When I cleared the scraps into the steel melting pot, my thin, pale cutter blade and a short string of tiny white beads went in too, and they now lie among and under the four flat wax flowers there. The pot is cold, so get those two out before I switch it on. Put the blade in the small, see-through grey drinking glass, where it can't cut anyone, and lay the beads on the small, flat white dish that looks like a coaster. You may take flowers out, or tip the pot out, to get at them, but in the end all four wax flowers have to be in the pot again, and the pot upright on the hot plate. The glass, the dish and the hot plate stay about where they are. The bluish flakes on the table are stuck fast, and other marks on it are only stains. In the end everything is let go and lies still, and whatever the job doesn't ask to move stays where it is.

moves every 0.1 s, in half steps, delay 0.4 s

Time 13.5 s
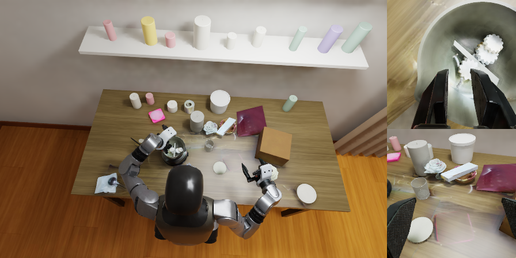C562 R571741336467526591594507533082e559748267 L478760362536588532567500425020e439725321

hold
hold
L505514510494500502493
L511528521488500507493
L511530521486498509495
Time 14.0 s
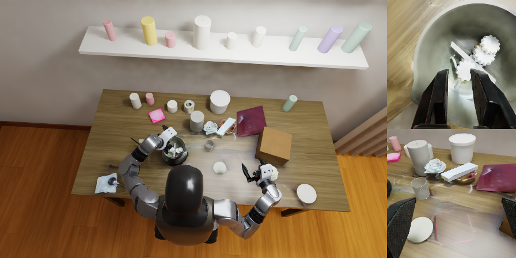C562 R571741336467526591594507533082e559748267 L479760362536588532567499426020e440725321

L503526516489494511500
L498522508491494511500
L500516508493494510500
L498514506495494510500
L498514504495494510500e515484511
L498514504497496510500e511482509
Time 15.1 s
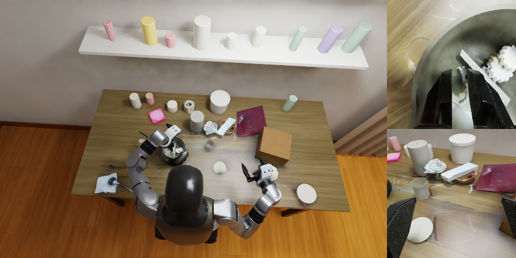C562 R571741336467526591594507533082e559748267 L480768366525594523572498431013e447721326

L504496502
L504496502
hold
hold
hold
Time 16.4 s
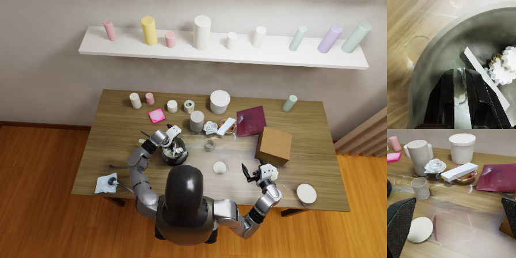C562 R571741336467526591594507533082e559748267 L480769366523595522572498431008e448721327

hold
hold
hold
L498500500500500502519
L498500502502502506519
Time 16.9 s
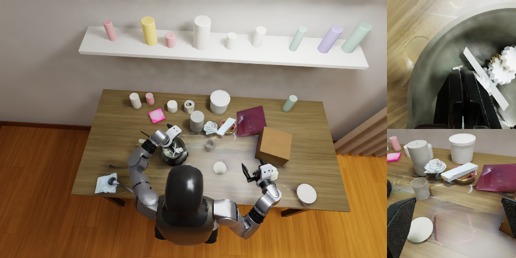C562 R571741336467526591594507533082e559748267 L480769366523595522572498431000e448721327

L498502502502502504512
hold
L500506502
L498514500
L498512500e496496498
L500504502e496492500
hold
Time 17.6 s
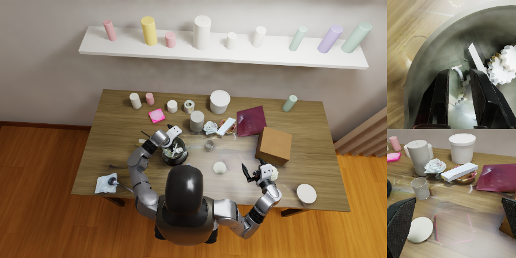C562 R571741336467526591594507533082e559748267 L481769365523595522571499430018e448721327

hold
hold
hold
hold
L500502502500498502493
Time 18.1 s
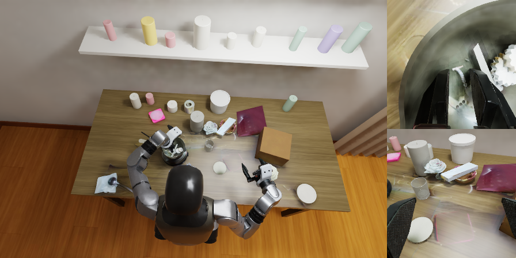C562 R571741336467526591594507533082e559748267 L480771365522595523571500430018e448721326

L500504502500498502493
L500504502500500500490
L502502498500500498491
L504504498500502500493
L502502498498500500495
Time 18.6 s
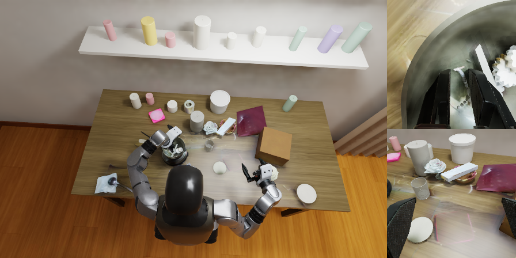C562 R571741336467526591594507533082e559748267 L480771366521595523572501430014e448721327

L502504498498500500495
L502504498
L502502498
hold
L500502496
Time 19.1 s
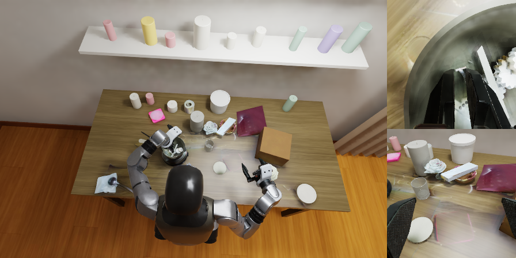C562 R571741336467526591594507533082e559748267 L480771366521595523572501430010e448721327

L500502498
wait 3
L500486498
L498472498500502500491
L498462500
L498454508504504498491
L498448508504506498491
L495442510504508498491
L496460506504506498491e490460499
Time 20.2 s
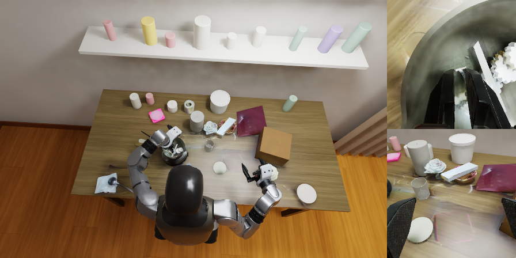C562 R571741336467526591594507533082e559748267 L480770365521596521572500430010e448720327

L498480506e492474498
L502492504
L500492508
L499488512506498500491
L499486512506498500491
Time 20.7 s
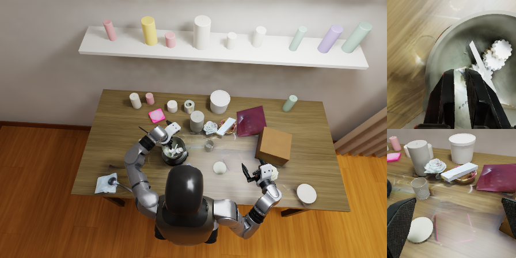C562 R571741336467526591594507533082e559748267 L479761366523595520569499427010e447713327

L498490508
L500494504
L500496504
L500496502
hold
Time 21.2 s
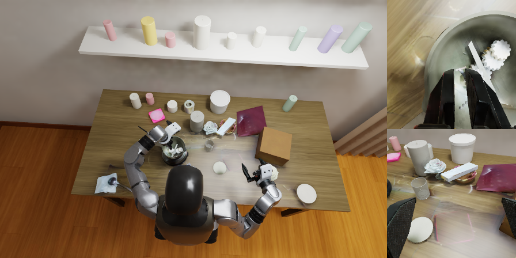C562 R571741336467526591594507533082e559748267 L479761366523595521569499427010e446712327

hold
hold
hold
L504486500500504500491
L508470500502508498491
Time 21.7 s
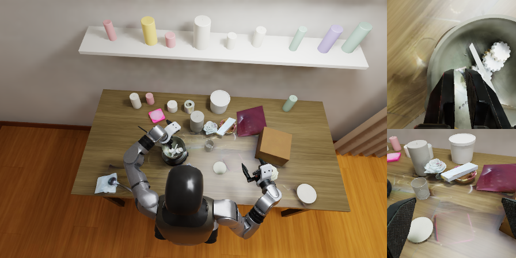C562 R571741336467526591594507533082e559748267 L479760366524595522569500427010e446711327

L520464499500512498491
L528470496500514500491
L561474486498524500491
L585480479494530500491
L593494473494530500491
L585508475496522500491
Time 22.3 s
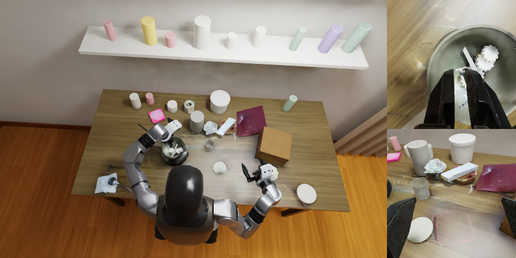C562 R571741336467526591594507533082e559748267 L482754366527594521565499424010e448708328

L575518476498516500491e550500507
L573518478500512500491e548500503
L580528471500512498491
L592540465500514498491
L604552460500512496491
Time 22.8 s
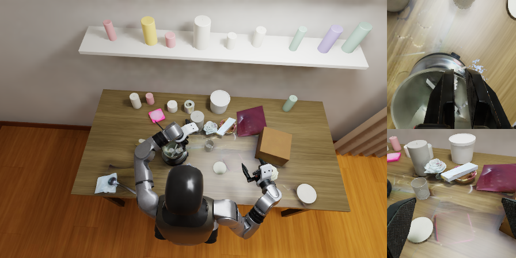C562 R571741336467526591594507533082e559748267 L501752361531594512547496412010e460705331

L610564458502510496491
L608574458504506494491
L602578464506504494491
L583578475510500493491
L565576484512496495491
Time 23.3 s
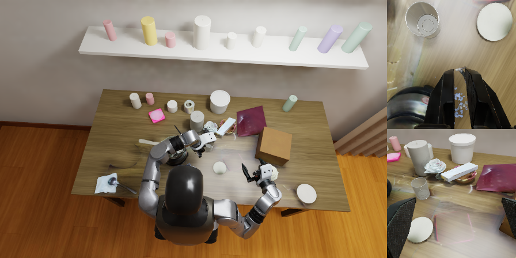C562 R571741336467526591594507533082e559748267 L522760353534594509536496407010e474709330

L540566494512494495491
L528554498512494497491
L512544503510496497491
L508536500508498498491
L500524502506500500491
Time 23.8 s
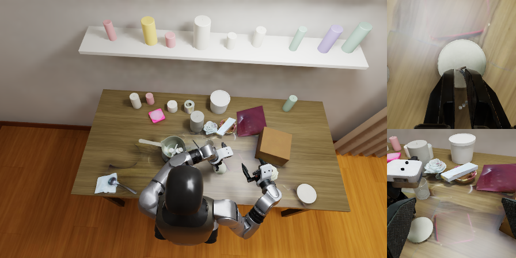C562 R571741336467526591594507533082e559748267 L543776343540591510533496406010e490719323

L500512498
L500508496
L502508492
L500508494
L500508494
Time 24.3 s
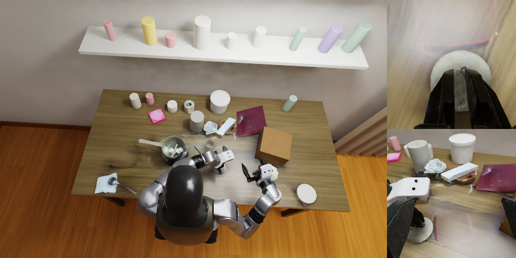C562 R571741336467526591594507533082e559748267 L546783344542589516538499407010e493724319

L500506494
L500504496
hold
hold
hold
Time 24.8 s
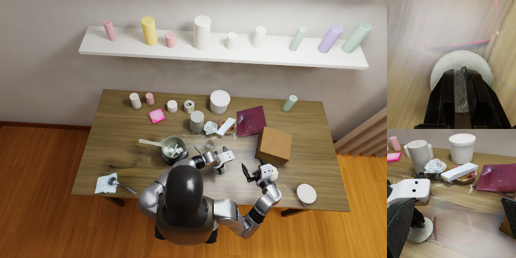C562 R571741336467526591594507533082e559748267 L546783343542589517537500407010e493724319

L500498500500500500514
L500498500500500500513
L500498498500500500509
hold
hold
hold
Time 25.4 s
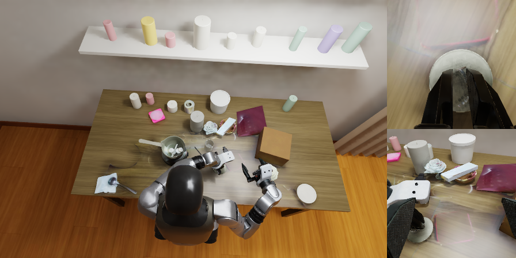C562 R571741336467526591594507533082e559748267 L546783343541590516536500407016e493724319

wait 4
L485486513485488485500
L465474524468474470500
L442446531460466460500
L437422526458468458500
L427404524464472464500
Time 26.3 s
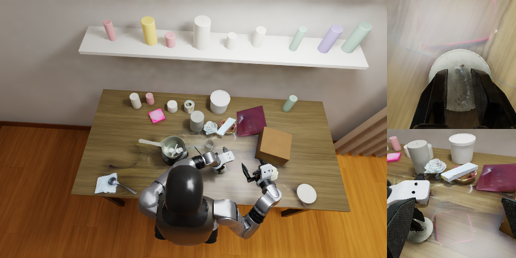C562 R571741336467526591594507533082e559748267 L546783343542589516537499407021e491724320

L421400523466476472500
L411398523473478482500
L407402523475480487500
L401402524480482497500
L395410522482482505500
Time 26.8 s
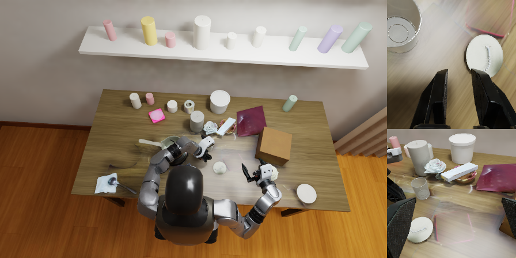C562 R571741336467526591594507533082e559748267 L528772353558581507557466426021e469726328

L399430514485486515500
L402448510487488523500
L412480505490490537500
L418502501493490545500
L443526489492492543500
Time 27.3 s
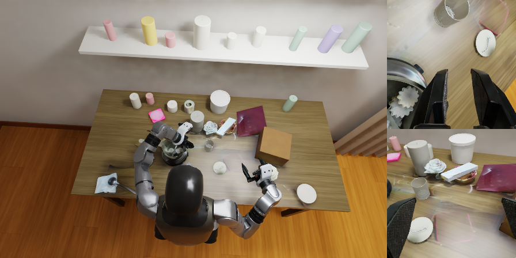C562 R571741336467526591594507533082e559748267 L504753360557582505569455443021e455715330

L457534488496494538500
L482520493499496522500
L496502498500498508500
L502494504
L502492506
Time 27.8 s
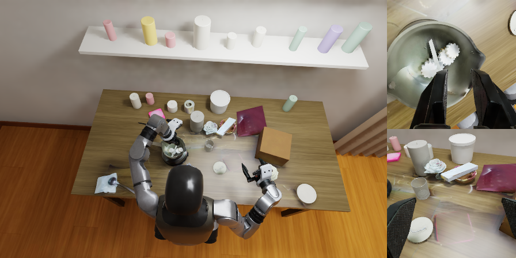C562 R571741336467526591594507533082e559748267 L487751360531595503582475448021e454702329

L502492506
L502490508
L500494506
L500496504
hold
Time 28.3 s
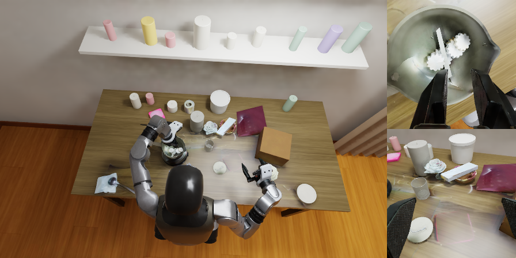C562 R571741336467526591594507533082e559748267 L485753359524597502584480449021e454702330

hold
L503524518504492502494
L506552534506482506494
L504566534505478516500
L500562526501478522500
L495544516501482520500
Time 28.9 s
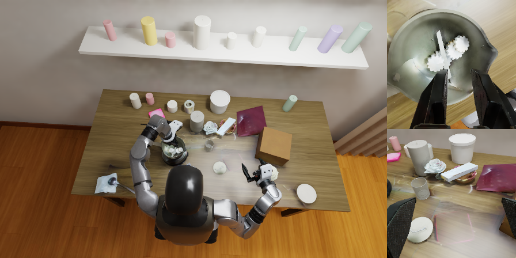C562 R571741336467526591594507533082e559748267 L486753360525597504584480449020e456702330

L489534511501486516500
L488524505499490512500
L496522500498494508500
L490522501499496510500e512520499
L492520500500496508500
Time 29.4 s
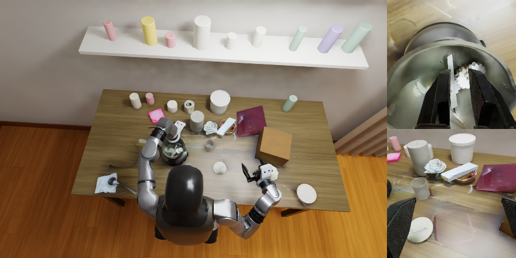C562 R571741336467526591594507533082e559748267 L487764365512599510591492460016e464707331

L494520498498496508500
L494518498498496506500
L492514500
L492508500
L492506498
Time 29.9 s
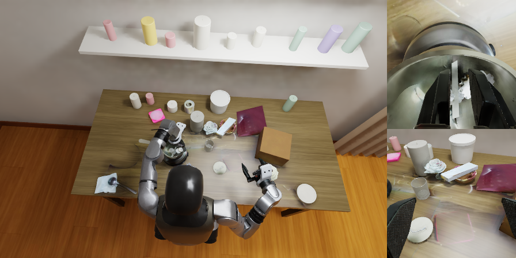C562 R571741336467526591594507533082e559748267 L487768366507599510593497463016e467710331

L496502500
L496502500
L496502498e494506500
L496502500e492506500
hold
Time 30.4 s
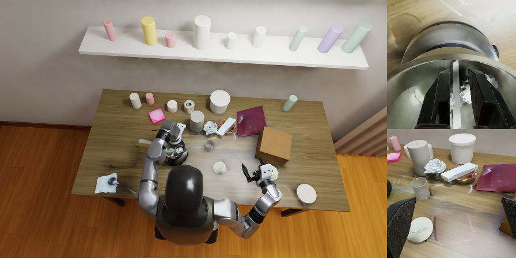C562 R571741336467526591594507533082e559748267 L487770366505599509594498465016e469711331

hold
hold
hold
hold
hold
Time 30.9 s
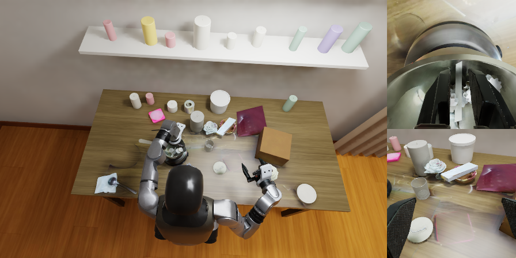C562 R571741336467526591594507533082e559748267 L486770366504599510594500465016e469711331

hold
L498500500500500500484
L498502500500500500484
L498502500500500498495
L498500500500500498495
